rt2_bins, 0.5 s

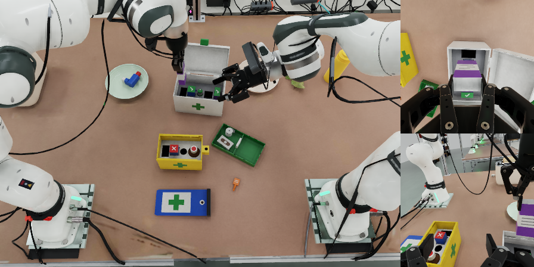R 320 -60 275, -18 91 -38, 98 14 -14, 78. L 456 66 245, -1 -4 -100, 99 -12 -1, 45. Camera -231 7 1070, 44 -1 -90, -3 -100 0

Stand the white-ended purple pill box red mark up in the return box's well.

0 165 107 129 168 120 109 30 117 139 146 86 147 125 241
